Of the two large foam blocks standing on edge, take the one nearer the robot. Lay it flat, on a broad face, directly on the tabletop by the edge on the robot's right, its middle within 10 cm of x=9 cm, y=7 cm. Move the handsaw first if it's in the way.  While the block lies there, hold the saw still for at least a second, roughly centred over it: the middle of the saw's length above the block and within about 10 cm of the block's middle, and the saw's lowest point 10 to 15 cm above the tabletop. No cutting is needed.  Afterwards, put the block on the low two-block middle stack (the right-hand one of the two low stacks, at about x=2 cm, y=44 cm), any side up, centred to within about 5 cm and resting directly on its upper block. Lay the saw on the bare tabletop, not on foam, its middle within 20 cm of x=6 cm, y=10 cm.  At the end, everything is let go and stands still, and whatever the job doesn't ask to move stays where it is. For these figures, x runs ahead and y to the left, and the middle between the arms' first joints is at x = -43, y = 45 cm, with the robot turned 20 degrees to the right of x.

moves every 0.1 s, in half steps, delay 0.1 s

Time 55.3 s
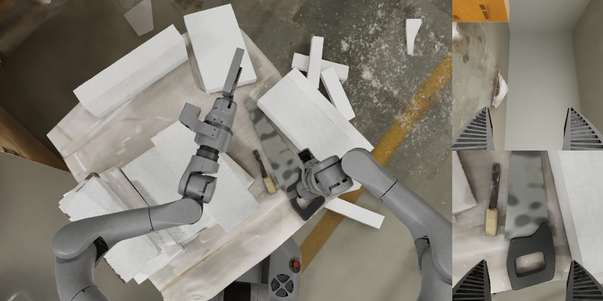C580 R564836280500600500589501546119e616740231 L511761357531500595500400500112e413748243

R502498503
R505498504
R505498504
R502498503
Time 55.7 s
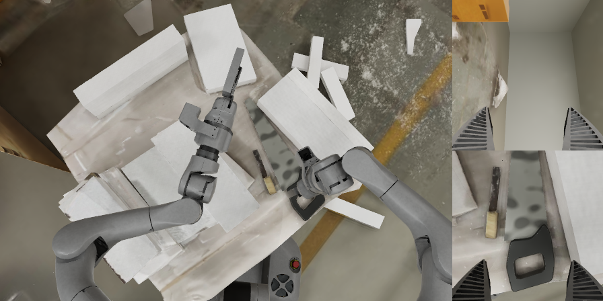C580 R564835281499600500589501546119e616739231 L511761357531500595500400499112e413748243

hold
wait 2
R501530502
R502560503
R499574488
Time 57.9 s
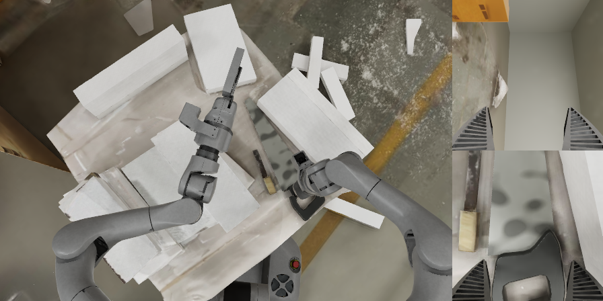C580 R565858282499600500589500546119e613742232 L511761357531499595500400499112e413748243

hold
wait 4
R500502500500498500460
R500500500500498500460
R500500497500500500460
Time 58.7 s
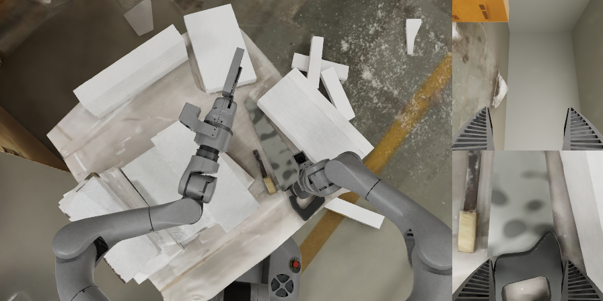C580 R565858282499600500588500547104e613742232 L511761357531499595500400499113e413748243

R500500497500500500460
R500500497500500500460
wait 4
R500480500500496500490
R500460500500492500490
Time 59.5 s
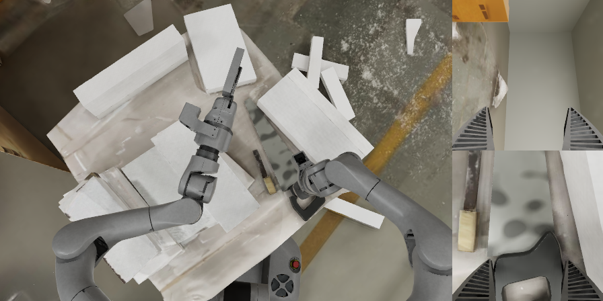C580 R565858282500600500588500547104e614741232 L511761357531499595500400499113e413748243

R501436504500492500490
R500420507
R504404512
R506394515
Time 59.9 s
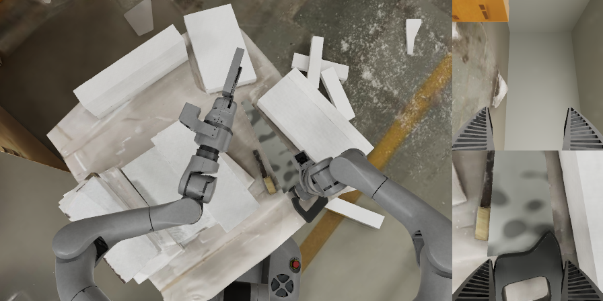C580 R564846280499600499587501550104e616735233 L511761357531499595500400499113e413748243

R530406532e514426510
R554422545e510432507
R563446561
R564476555
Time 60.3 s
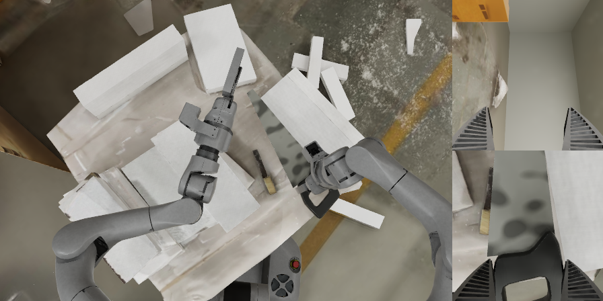C580 R571830286499600499586501551104e618724234 L511761357531499595500400499113e413748243

R557494538500498500490
R556500531e496488505
R555502532e496480508
R548488547
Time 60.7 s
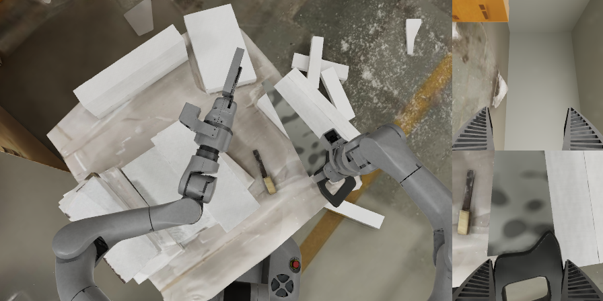C580 R583829293499600499586501552104e618723235 L511761357531499595500400499113e413748243

R528490532
R526496519
R528496519e497472507
R528496522e496464508
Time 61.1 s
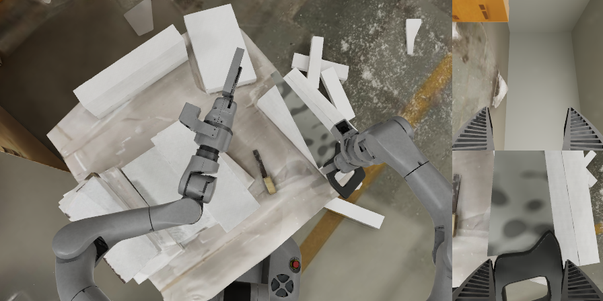C580 R590829298499600499586501552104e617721236 L511761357531499595500400499113e413748243

R518482536
R514486530504498499490
R513494518
R510496515e495474506
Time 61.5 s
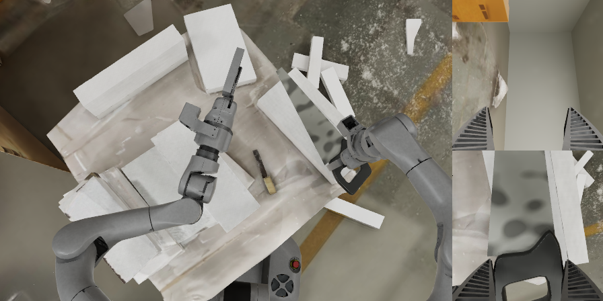C580 R594828302499600500585501552104e617717237 L511761357531499595500400499113e413748243

R509494513e495470506
R506484523
R506488518
R511496512
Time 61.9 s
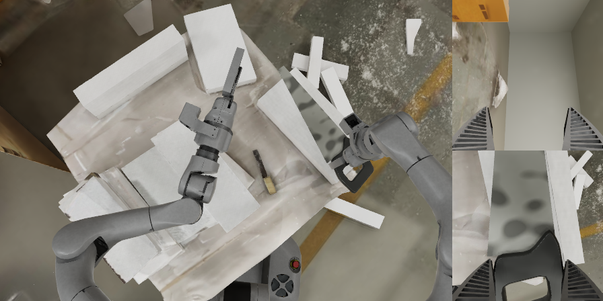C580 R596828303499600500585501552104e616713238 L511761357531499595500400499113e413748243

R505496511e495484503
R503496508e495484503
R496490512
R497492507
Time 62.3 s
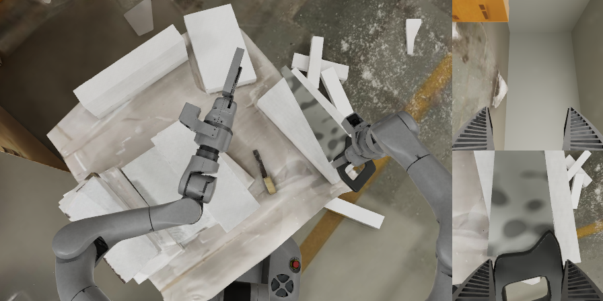C580 R597828304500600500585500552104e616712238 L511761357531499595500400499113e413748243

R500496503
R500496503
hold
hold
